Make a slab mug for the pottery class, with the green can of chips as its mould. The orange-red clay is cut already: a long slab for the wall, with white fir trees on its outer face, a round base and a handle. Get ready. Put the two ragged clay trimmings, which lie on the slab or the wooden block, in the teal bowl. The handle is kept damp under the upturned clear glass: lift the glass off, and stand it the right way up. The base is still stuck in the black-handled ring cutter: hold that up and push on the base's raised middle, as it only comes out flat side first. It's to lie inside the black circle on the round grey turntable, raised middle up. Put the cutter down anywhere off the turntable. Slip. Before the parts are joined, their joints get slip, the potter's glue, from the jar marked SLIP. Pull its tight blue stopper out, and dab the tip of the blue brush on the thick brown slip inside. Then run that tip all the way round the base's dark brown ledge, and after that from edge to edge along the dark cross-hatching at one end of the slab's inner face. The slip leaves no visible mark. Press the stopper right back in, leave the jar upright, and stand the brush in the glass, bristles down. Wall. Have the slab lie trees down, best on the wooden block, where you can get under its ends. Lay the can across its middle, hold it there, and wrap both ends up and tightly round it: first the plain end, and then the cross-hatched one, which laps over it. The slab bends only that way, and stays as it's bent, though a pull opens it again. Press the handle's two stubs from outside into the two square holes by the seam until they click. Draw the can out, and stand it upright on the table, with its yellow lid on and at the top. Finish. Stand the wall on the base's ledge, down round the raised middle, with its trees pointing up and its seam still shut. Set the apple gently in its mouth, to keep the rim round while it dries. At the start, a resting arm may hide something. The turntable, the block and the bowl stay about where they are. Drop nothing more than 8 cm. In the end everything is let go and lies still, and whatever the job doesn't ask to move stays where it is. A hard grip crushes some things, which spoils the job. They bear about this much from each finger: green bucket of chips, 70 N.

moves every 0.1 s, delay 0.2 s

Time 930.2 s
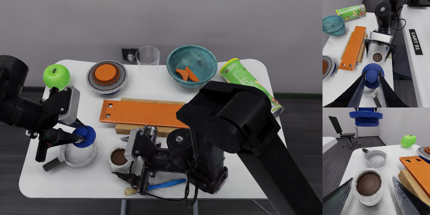C558 R469671317406526520521501598087 L452638318574567502507496400025

R510492495 L468490508500485502490
R509490497 L472491507501487501490
R516484496501498500500 L472491507501487501490
R525481493 L469489507500485501490
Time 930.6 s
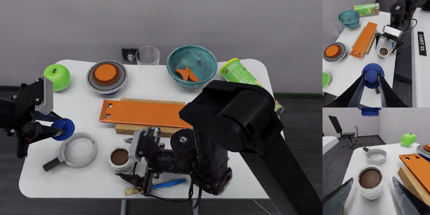C558 R472670316406527520521502598087 L441635321572567516525496403025

R523483493501497499500 L473489506500487501490
R522490492501495494500 L473488506500486500490
R523495489501492490500 L468488507500484500490
R516499491500494492500 L477491506500489500490
